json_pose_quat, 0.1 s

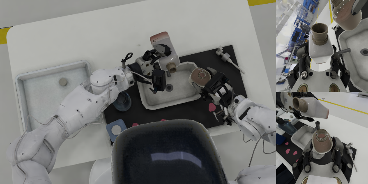R 354 -231 171, 76 55 -35, 58 -81 -1, 62. L 438 -127 195, 31 -93 -20, -62 -4 -78, 60. Camera 160 20 1348, 15 -2 -99, -16 -99 0
{"right": {"position": [0.354, -0.231, 0.171], "rotation": [0.177, -0.784, -0.250, -0.541], "gripper": 0.062}, "left": {"position": [0.438, -0.127, 0.195], "rotation": [0.101, 0.361, -0.686, 0.623], "gripper": 0.060}}

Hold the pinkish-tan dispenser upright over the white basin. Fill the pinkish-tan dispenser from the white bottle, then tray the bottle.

{"right": {"position": [0.358, -0.264, 0.163], "rotation": [0.150, -0.794, -0.217, -0.547], "gripper": 0.021}, "left": {"position": [0.445, -0.121, 0.198], "rotation": [0.130, 0.394, -0.668, 0.618], "gripper": 0.021}}
